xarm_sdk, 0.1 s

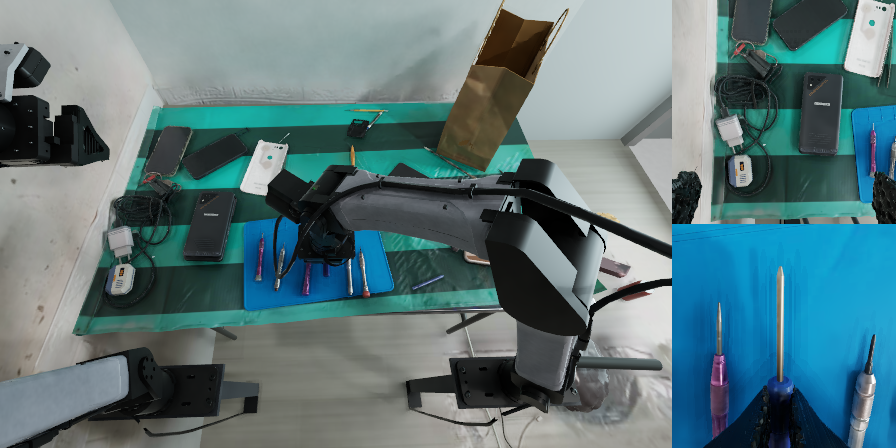R 237 20 26, 10 3 -100, 0 -100 -3, 12. L 273 352 300, 44 -2 -90, 2 -100 3, 93. Camera -5 14 609, 48 -3 -88, -3 -100 1
right.set_servo_cartesian([237.3, 19.7, 25.9, -178.6, -5.5, -0.1])
right.set_gripper_position(106)
left.set_servo_cartesian([272.8, 352.5, 300.5, 177.8, -26.4, 1.9])
left.set_gripper_position(844)

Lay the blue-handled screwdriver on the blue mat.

right.set_servo_cartesian([239.2, 15.1, 18.7, -180.5, -5.9, 0.0])
right.set_gripper_position(233)
left.set_servo_cartesian([272.9, 352.5, 300.7, 177.9, -26.5, 1.9])
left.set_gripper_position(848)
